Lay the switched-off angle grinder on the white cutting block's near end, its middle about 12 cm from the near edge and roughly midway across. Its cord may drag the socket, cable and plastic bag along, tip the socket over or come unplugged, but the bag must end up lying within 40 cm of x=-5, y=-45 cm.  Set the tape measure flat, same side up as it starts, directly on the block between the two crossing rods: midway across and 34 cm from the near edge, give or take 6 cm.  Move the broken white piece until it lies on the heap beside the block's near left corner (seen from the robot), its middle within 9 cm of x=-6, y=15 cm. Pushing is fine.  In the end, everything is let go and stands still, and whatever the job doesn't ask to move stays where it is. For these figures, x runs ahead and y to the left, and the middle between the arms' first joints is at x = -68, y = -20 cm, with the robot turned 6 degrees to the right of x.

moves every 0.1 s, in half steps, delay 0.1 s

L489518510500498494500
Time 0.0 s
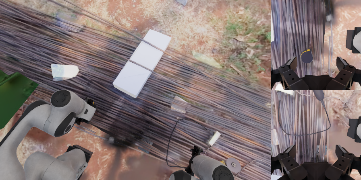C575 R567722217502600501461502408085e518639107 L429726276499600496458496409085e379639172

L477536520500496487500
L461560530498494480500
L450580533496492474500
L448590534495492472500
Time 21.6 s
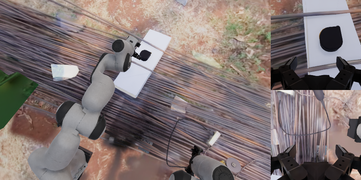C575 R567722217502600502461502408085e518639107 L494762389525591534580501440085e439675262

L425480445478524516500
L417478441477526518500
L434478448481522513500
L431476449479522513500
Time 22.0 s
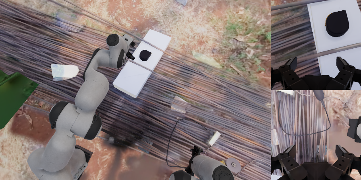C575 R567722217502600502461502408085e518639107 L483759386518595525575503434085e435670262

L426476448477524514500
L417476447476526516500
L436480454480522511500
L433478457480522511500
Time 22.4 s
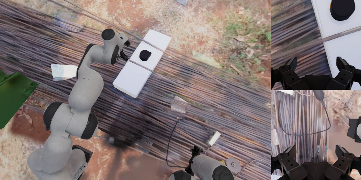C575 R567722217502600502461502408085e518639107 L471756383510598515570504429085e432667261

L431480455478524511500
L420480455475526514500
L439480461480522509500
L439478467484524503500
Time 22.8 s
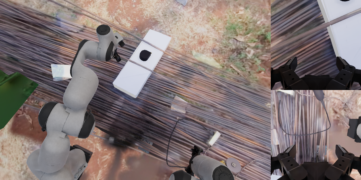C575 R567722217502600502461502408085e518639107 L459754379502600507564504424085e428665262

L435480469489526499500
L424480466489528497500
L439484461491522497500
L435486456489522493491
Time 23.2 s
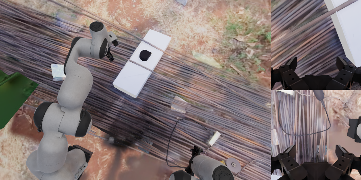C575 R567722217502600502461502408085e518639107 L448752380500600504558503419085e425663262

L433486455491524490491
L424488453492528490491
L441490456494524489500
R513506496500498500500 L440492459496524489494
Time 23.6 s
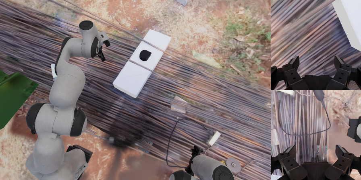C575 R567722217502600502461502408085e518639107 L435751378500600502552501415075e420659261

R527514491500496500500 L439492461496524489495
R540520487500494500500 L431494464498526486495
R538520488500494500500 L449496466498522486500
R555532482497492499500 L447496467498524486494
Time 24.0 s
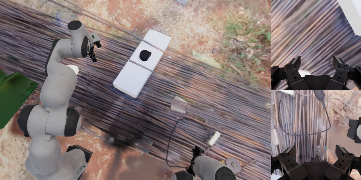C575 R569722216501600502462502407085e518639107 L422750377502600501546500411070e416656260

R569540479497488499500 L447496467499524484494
R582548475497486499500 L441496469499526484495
R567544480497490499500 L461496471499522484500
R569544479496490499500 L459496471498522482495
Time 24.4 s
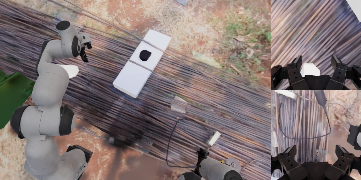C575 R577726213501600503467503406085e519639109 L409750376502600500539499408064e411655260

R571546479496488499500 L457496472500524481494
R581548478497486499500 L451496472499526479494
R567542480497490499500 L468496473499522479500
R569544479497490499500 L464496474499522479495
